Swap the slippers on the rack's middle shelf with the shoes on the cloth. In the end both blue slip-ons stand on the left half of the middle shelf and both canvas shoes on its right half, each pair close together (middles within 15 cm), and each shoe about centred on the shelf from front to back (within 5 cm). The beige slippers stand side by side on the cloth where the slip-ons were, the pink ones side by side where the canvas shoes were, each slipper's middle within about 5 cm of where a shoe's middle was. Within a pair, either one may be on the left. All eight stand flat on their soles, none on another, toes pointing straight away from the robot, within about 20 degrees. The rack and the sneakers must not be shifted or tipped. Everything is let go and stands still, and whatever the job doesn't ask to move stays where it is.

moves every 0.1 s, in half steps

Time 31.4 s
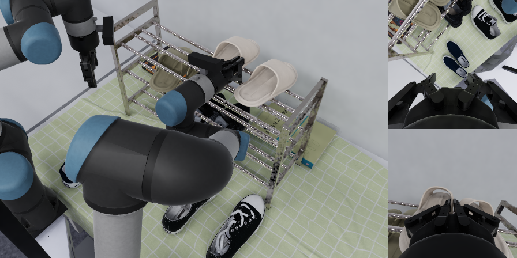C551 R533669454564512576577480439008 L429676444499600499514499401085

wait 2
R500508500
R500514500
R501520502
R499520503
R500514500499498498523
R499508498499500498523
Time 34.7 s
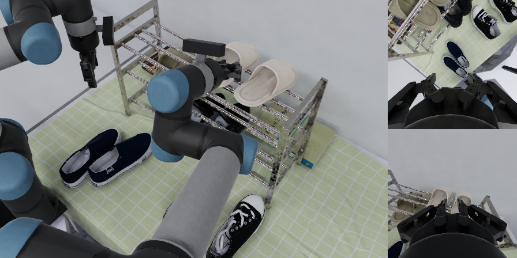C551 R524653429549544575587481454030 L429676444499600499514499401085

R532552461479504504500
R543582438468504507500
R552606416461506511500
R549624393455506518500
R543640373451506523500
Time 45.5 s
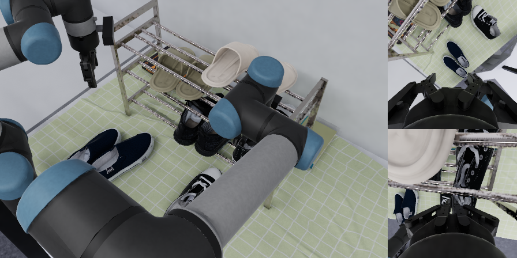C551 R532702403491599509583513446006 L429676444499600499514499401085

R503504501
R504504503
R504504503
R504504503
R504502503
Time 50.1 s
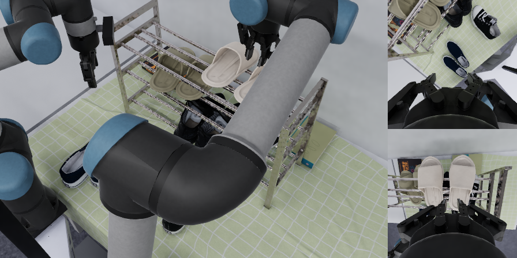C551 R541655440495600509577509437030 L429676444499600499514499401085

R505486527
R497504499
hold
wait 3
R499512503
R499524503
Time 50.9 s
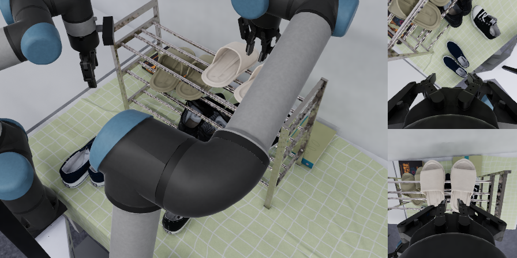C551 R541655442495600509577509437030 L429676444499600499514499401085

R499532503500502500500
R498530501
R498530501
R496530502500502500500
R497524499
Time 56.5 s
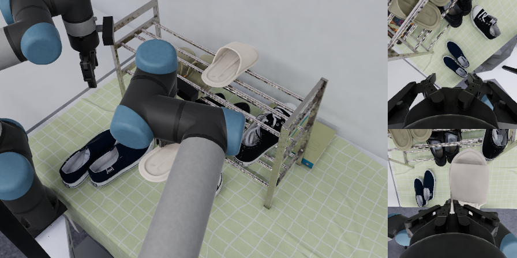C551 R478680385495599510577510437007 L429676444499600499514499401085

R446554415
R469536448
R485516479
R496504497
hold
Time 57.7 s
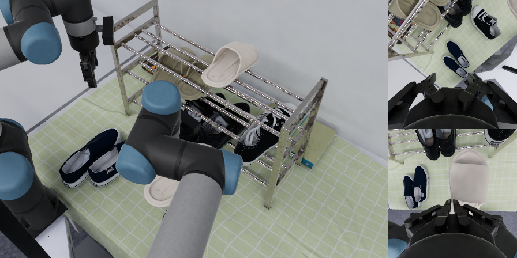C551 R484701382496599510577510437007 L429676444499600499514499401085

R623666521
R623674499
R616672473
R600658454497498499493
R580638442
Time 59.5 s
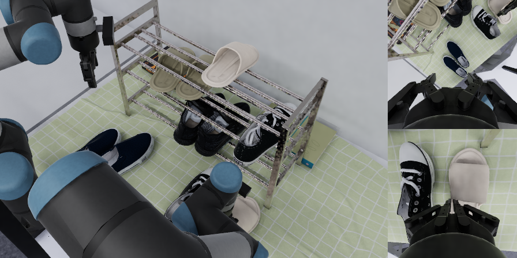C551 R517755371496600508578508438007 L429676444499600499514499401085

R500512500500500500521
R499506498500500500521
R499502498500500500521
R499502498500500500510
hold
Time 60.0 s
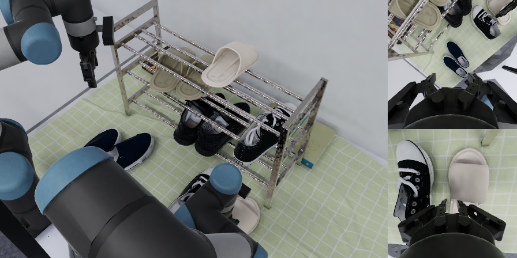C551 R517757370497600509578508438028 L429676444499600499514499401085

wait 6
R503452496
R503404492
R493412495499502498500
R479456497496502497500
R471490501495504498500
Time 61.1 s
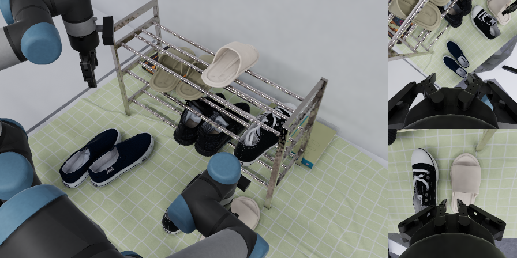C551 R515744369497600507577507437028 L429676444499600499514499401085

R471488501495504498500
R471488501494504496500
R470486499496504496500
R478488500
R479488502496504497500
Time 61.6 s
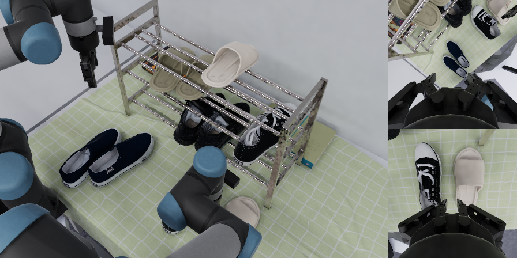C551 R509742369499600503575503434028 L429676444499600499514499401085

R476488501
R470484502496502496500
R471484501496502497500
R471486501496504497500
R476488501496504497500
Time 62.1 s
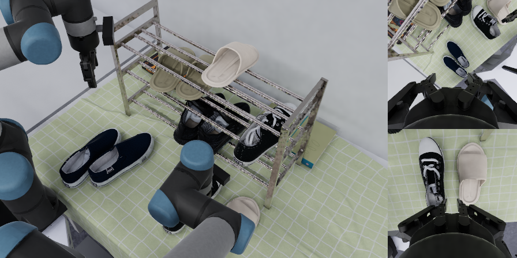C551 R502740369501600500574499433028 L429676444499600499514499401085

R477488503
R487490502
R464472505496502497500
R438454506495502494500
R445460507496502496500
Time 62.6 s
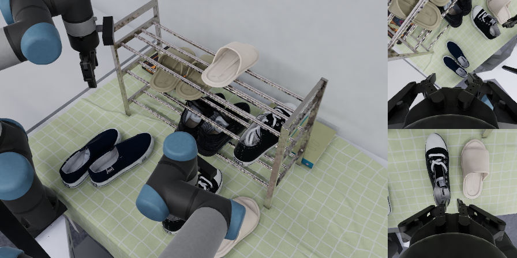C551 R494734369504600496573495432028 L429676444499600499514499401085

R477482503
hold
hold
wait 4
R501512502
R501524502
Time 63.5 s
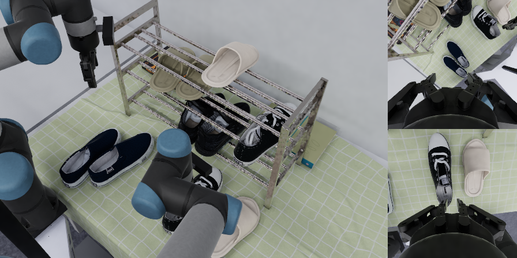C551 R492734370504600496573495431028 L429676444499600499514499401085

R502534499
R501534497
R501534497
R502536499
R501536497
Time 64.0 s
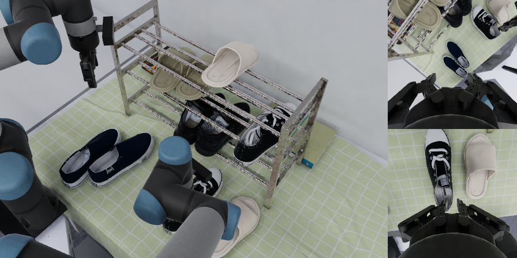C551 R493741370504600497573495431028 L429676444499600499514499401085

R501532497
R501530497
R501532497
R501536497
R500536496500502500500
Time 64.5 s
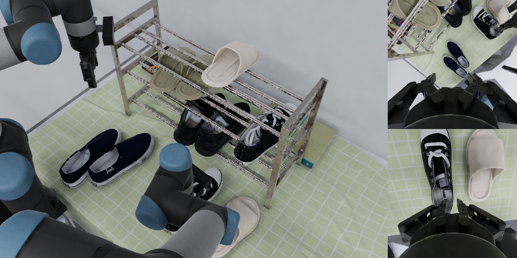C551 R493748370504600497572495431028 L429676444499600499514499401085

R502536495
R502526495
R501520497
R501516497
R501520497
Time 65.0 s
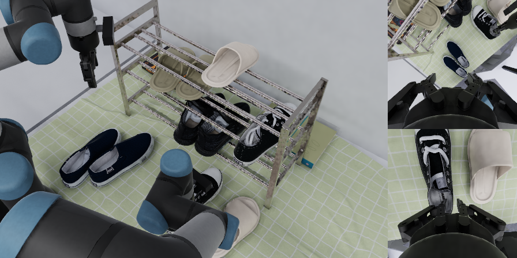C551 R493753370504600497572495431028 L429676444499600499514499401085

R500520496
R500514496498500501472
R500508496498500501472
R499504498500500500474
R499502498500500500490
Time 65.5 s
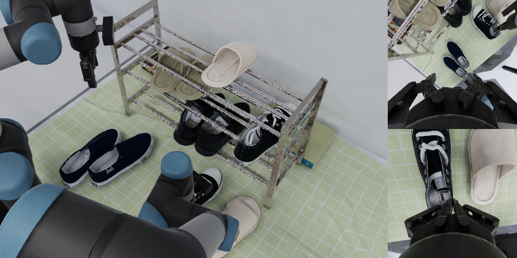C551 R493755370504600497572495431006 L429676444499600499514499401085

R499502498500500500494
R499502498498500501494
R500502500500500500494
hold
hold
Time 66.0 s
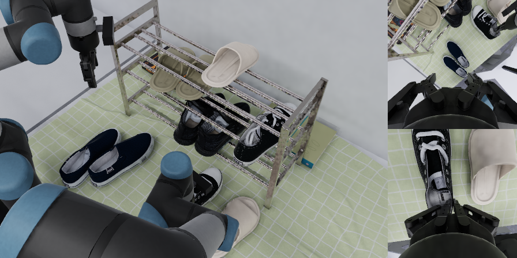C551 R493755370504600497572495431006 L429676444499600499514499401085

hold
hold
R499476498
R499452498
R503418487499502498494
R507400479501506497494
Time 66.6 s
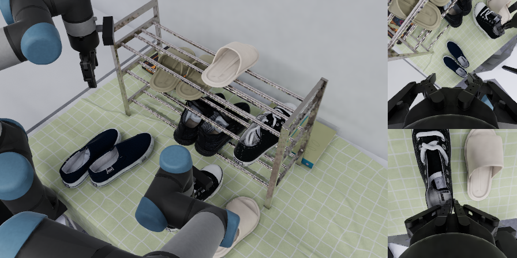C551 R493745368504600496571494430006 L429676444499600499514499401085

R510386475501506497494
R509386482503506496494
R507386492
R504384498501500497494
R501384511500494500494
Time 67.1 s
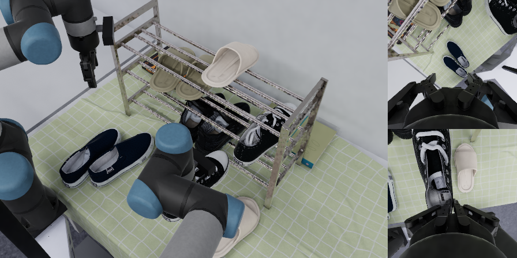C551 R494720365506600496570493429006 L429676444499600499514499401085

R497384521501492502494
R493390539501486502494
R490396552500484504494
R492436538499488503494
R497472517
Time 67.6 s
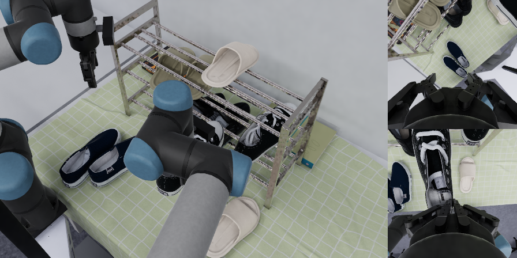C551 R493699372504600496576495435006 L429676444499600499514499401085

hold
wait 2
R511498517
R540496558
R581500607
R609508636
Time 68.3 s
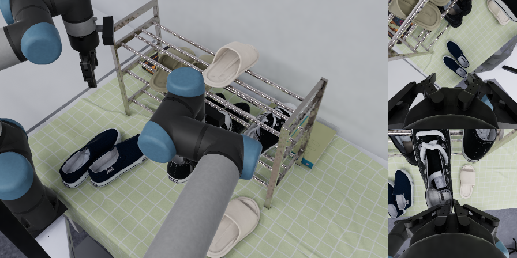C551 R502699385504600496576494435006 L429676444499600499514499401085

R610518630
R583518593
R542512544
R512504510
hold
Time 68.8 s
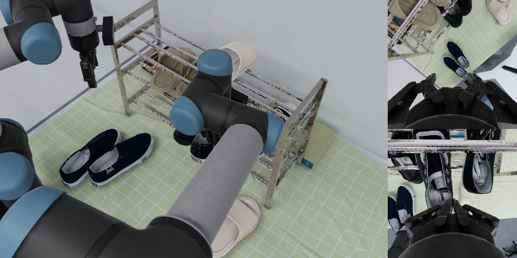C551 R515702400504600496576494435006 L429676444499600499514499401085

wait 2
R505500506
R510502511
R514504515
R514504515
R513504516
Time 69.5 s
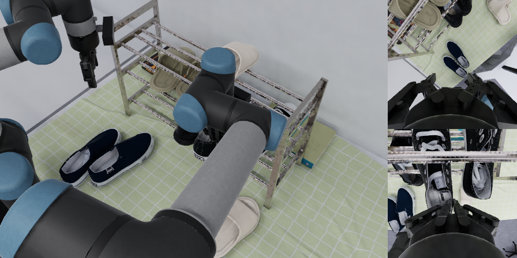C551 R517702402504600496576495435006 L429676444499600499514499401085

R513504516
R515504517
R515504517
R515502517
R513502516
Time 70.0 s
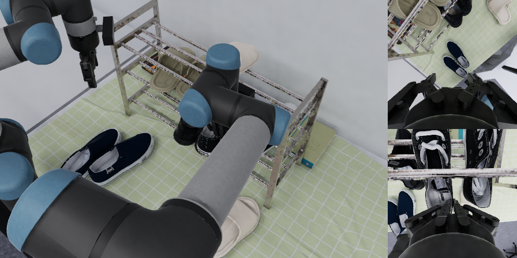C551 R520702406504600497576495435006 L429676444499600499514499401085

R512504514
R510506511
R509504509
R509504509
R509504509
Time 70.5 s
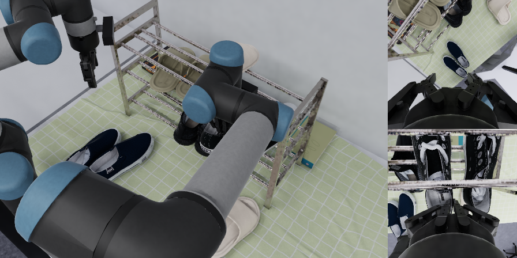C551 R522702409504600497576495435006 L429676444499600499514499401085

R508506507
R507506505
R505504506
R505504506
R504504504
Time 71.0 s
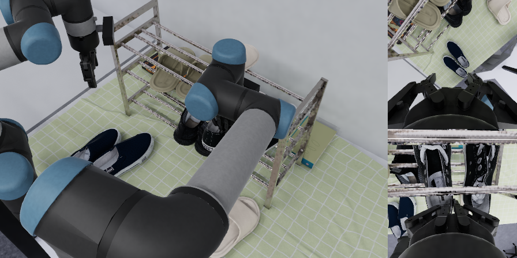C551 R523702410504600497576495435006 L429676444499600499514499401085

R504504503
R503504501
R504504503
R504504503
R504504503
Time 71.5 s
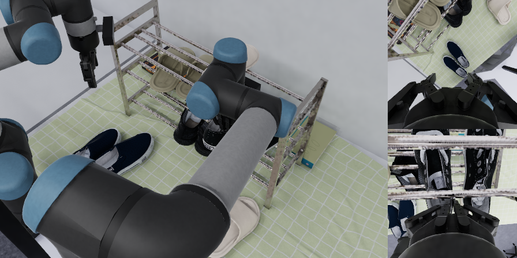C551 R524702411504600497576495435006 L429676444499600499514499401085

R504504503
R504504503
R504504503
R505502502
R506502504
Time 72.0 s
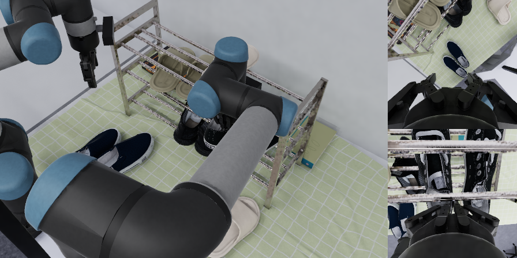C551 R525702412504600497576495435006 L429676444499600499514499401085

R504504504
R501506502
R500504500
hold
hold
R500500500
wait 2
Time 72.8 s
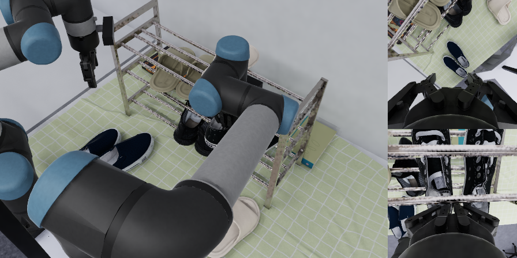C551 R525702413504600496576495435006 L429676444499600499514499401085

hold
hold
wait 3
R500502500500500500518
R500502500502500499518
R500500500502500499518
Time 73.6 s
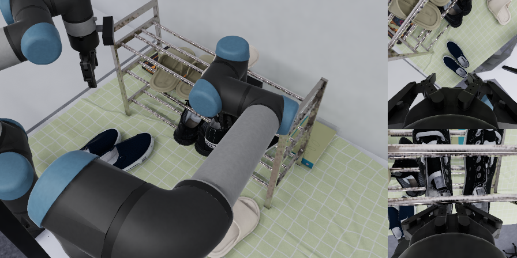C551 R525702413504600497576495435021 L429676444499600499514499401085

R500500500500500500507
hold
hold
hold
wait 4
R493454490
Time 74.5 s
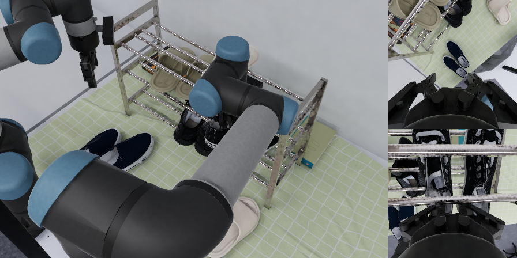C551 R525702412504600496576494435024 L429676444499600499514499401085

R486410480
R483384506501496502500
R485394541503492505500
R496406576502492504506
R503416586502496499506
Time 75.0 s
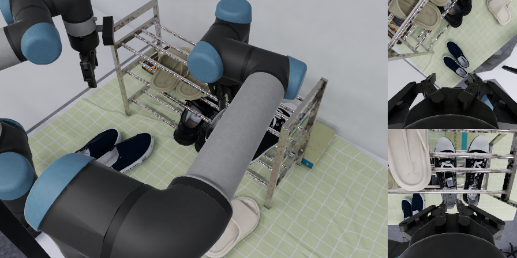C551 R523679419503600498578497438028 L429676444499600499514499401085

R512424595499500494505
R513426597500500491500
R514428598499502489500
R514428598499502489500
R516430599499502489500
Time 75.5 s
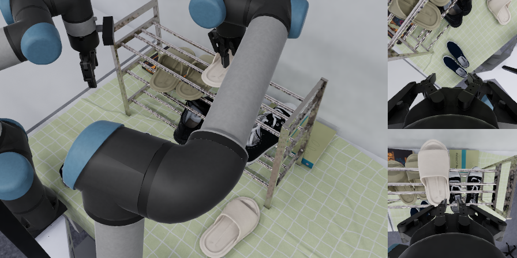C551 R526661442510599498577491437030 L429676444499600499514499401085

R517430601499502489500
R510460564499500494500
R503488528
R498504501
hold
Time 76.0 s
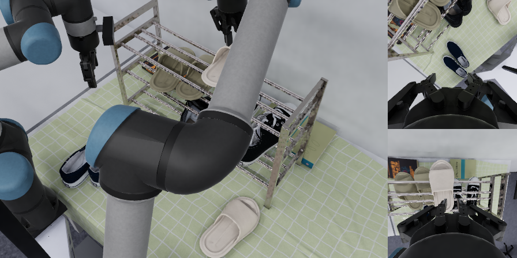C551 R528654452514599498577488437030 L429676444499600499514499401085

hold
hold
hold
R502514499
R504526498500502500500
R504532496
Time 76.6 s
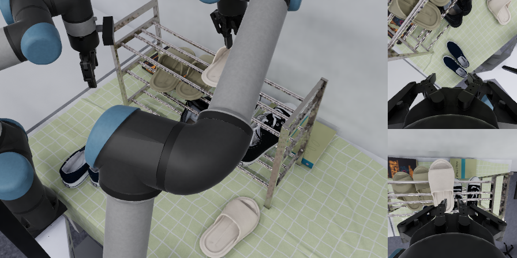C551 R528657452514599497576488437030 L429676444499600499514499401085

R504530496
R506528495
R507528496
R507522496502502499500
R505522497
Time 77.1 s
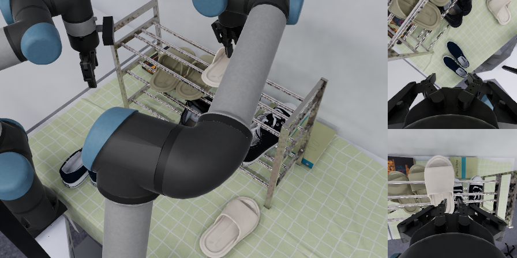C551 R529664451514599497576488436030 L429676444499600499514499401085

R507524496
R507526496
R507526496
R505522497
R505524497
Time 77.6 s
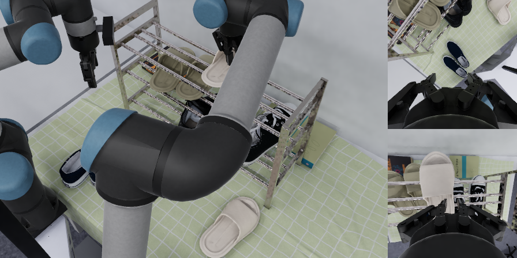C551 R530671451514599497576488436030 L429676444499600499514499401085

R505524497
R505520497
R506514499
R507510501
R509506504
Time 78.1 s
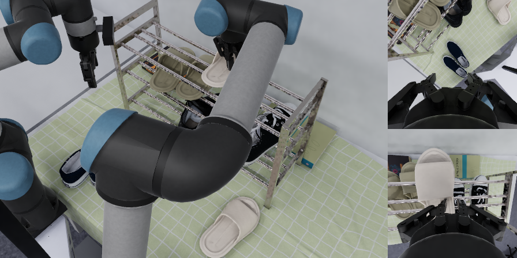C551 R531675451514599498576488436030 L429676444499600499514499401085

R510504506
R509502504500500500470
R505502502500500500470
R503500501500500500472
R503500501500500500487
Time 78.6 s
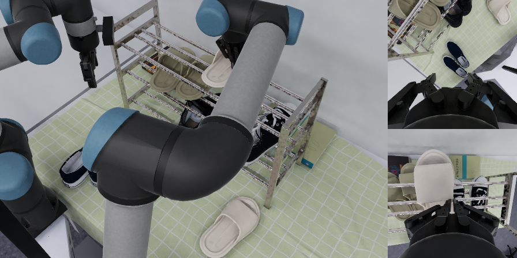C551 R532676452514599498576488436007 L429676444499600499514499401085

R503500501500500500493
R503500501500500500493
R503500501500502500493
hold
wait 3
R500490500
